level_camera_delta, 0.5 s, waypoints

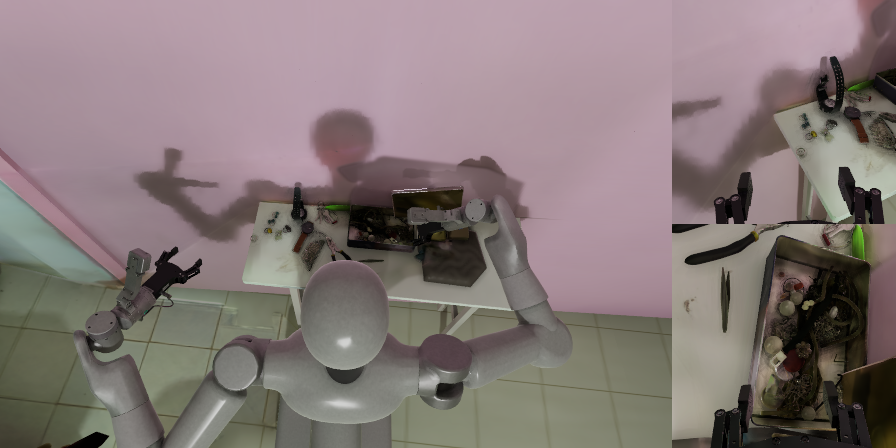R 249 1086 598, -59 78 20, -7 -30 95, 57. L -377 973 448, 42 31 85, 90 -2 -44, 71. Camera 1206, 1 87 50, 100 -2 0

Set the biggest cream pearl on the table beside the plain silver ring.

R480507508510445471484
